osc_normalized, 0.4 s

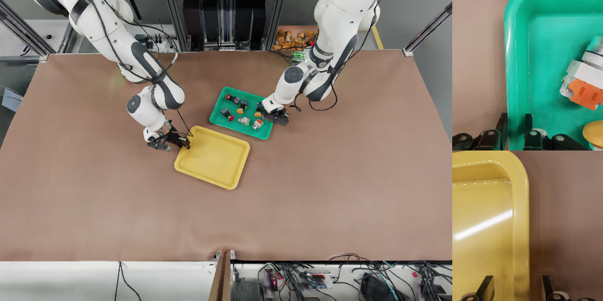R 478 -207 33, 11 32 -94, -30 -89 -34, 46. L 327 262 27, 0 -1 -100, -35 -94 1, 16. Camera 828 26 939, -34 -2 -94, 0 100 -2

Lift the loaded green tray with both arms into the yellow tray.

[-0.136, -0.070, 0.420, -0.103, 0.037, -0.002, -0.10, 0.000, 0.000, 0.000, 0.000, 0.000, 0.000, 0.99]
